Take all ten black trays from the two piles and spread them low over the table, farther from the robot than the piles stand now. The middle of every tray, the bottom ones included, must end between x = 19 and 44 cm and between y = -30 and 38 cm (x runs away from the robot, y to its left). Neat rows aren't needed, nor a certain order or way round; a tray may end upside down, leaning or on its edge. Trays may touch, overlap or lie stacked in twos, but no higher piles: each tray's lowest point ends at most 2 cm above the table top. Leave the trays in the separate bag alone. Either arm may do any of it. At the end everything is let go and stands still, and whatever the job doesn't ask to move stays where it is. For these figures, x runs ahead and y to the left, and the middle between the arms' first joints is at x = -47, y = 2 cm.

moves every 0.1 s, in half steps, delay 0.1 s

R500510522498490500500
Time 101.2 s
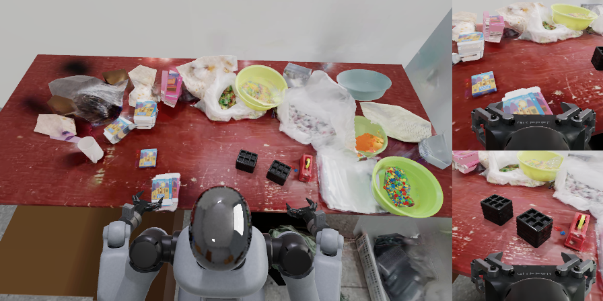C559 R585794359483558579597498522102e576754215 L412790366522556580596503471102e408746216

R502518542494480499500
R505524558494474499500
R504526564494472499500e630492580
R506528564492472497500e631478588
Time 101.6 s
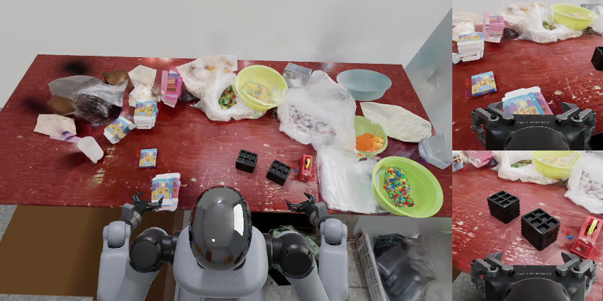C559 R585798369470561573592499538102e592755226 L412790366522556580596503471102e408746216

R508530562491470495500
R508528564494470497500
R510530563494472497500
R510530563491472495500e589456610
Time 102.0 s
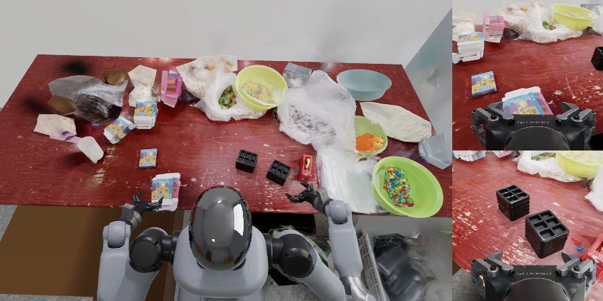C559 R585804381457566562582499558102e614750246 L412790366522556580596503471102e408746216

R508528564491472495500e581450615
R512528563493472493500
R512528561493474495500
R512518541496486496500
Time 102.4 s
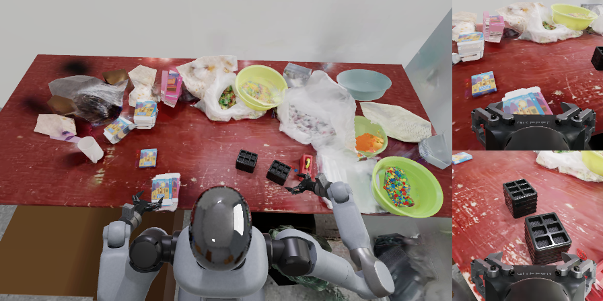C559 R585808392448569550570500572102e625745265 L412790366522556580596503471102e408746216

R512514537498488496500
R505516536498484496500
R506512540498486496500
R503508530498490498500
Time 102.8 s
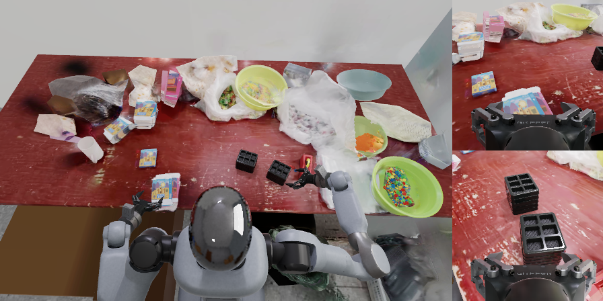C559 R586812399445572542561500579102e627746278 L412790366522556580596503471102e408746216

R502508526500492498500
R504508522500492498500
R502506518498494500500
R502504516498496500500
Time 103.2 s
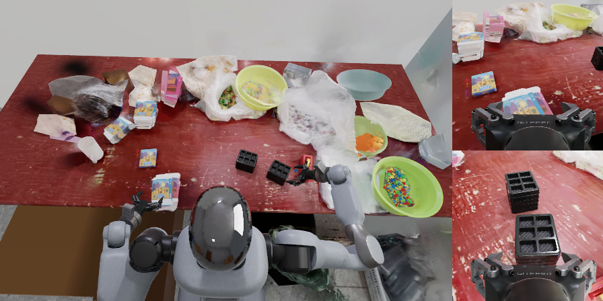C559 R587813403444573538556500583102e625748286 L412790366522556580596503471102e408746216

R501506514500496498500
R501506512500494498500
R499506512
R501504512500496500500
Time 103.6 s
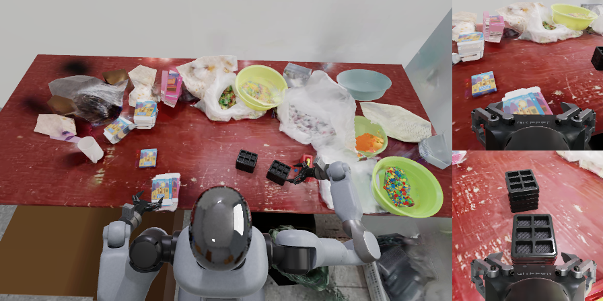C559 R587814406443574536553500585102e624749290 L412790366522556580596503471102e408746216

R500502504
hold
hold
hold
